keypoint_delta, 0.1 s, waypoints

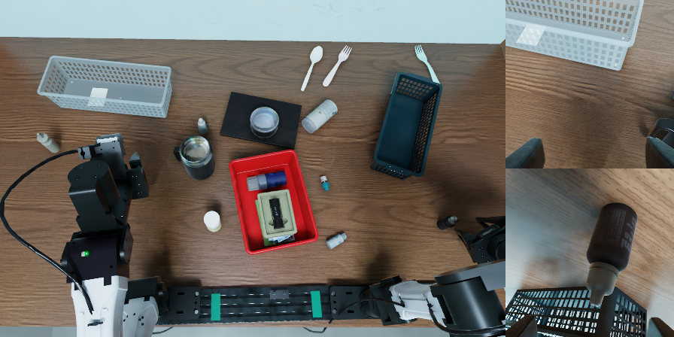R 517 795 159, -9 80 59, -86 24 -46, 52. L -248 650 264, -15 53 83, 99 1 17, 50. Camera 891, 2 93 36, 100 -2 0

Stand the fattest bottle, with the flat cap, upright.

R457467514501493507566530462 L499500500501500500501500500
